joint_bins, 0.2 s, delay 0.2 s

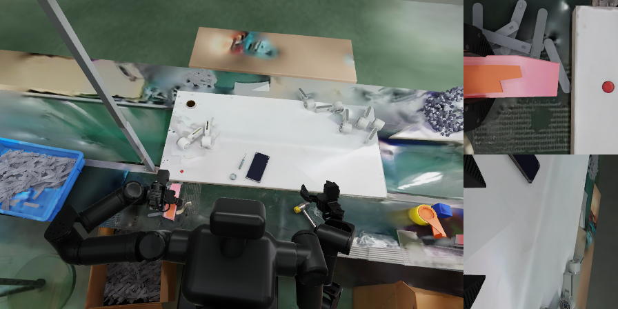R joints 27 -11 -35 -156 -4 68 42, 382 -353 123, 81 18 -56, 25 -97 5, 108. L joints 72 78 53 -137 134 44 61, 251 311 12, 11 -1 -99, 1 -100 2, 48. Camera -113 2 1251, 47 3 -88, 9 -100 1

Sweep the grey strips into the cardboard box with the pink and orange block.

128 128 128 128 128 128 128 255 128 120 134 139 132 134 127 84
